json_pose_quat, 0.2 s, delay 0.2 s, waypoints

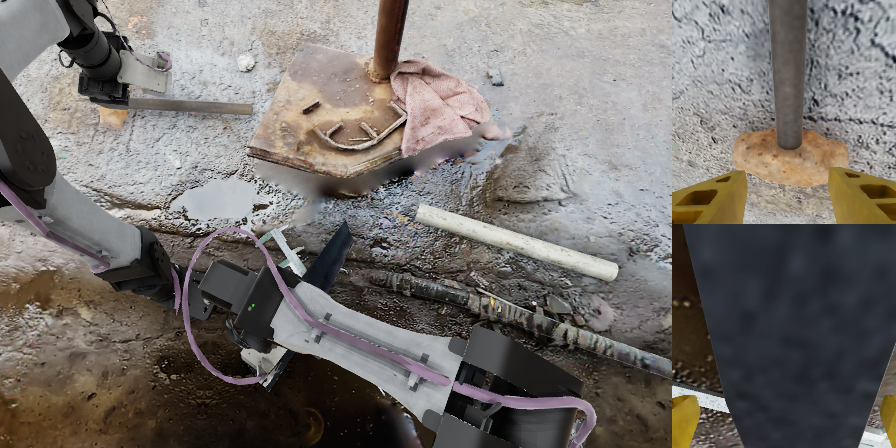R 34 68 36, 5 -2 -100, 24 97 0, 93. L 288 512 91, 14 23 -96, -93 -30 -21, 42. Camera 15 -5 708, 26 10 -96, 36 -93 -1
{"right": {"position": [0.034, 0.068, 0.036], "rotation": [0.028, 0.121, 0.992, -0.005], "gripper": 0.093}, "left": {"position": [0.288, 0.512, 0.091], "rotation": [0.136, -0.806, 0.576, 0.011], "gripper": 0.042}}

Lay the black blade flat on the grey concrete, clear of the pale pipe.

{"right": {"position": [0.035, 0.074, 0.028], "rotation": [0.016, 0.121, 0.993, 0.012], "gripper": 0.094}, "left": {"position": [0.287, 0.513, 0.091], "rotation": [0.133, -0.805, 0.579, 0.015], "gripper": 0.043}}
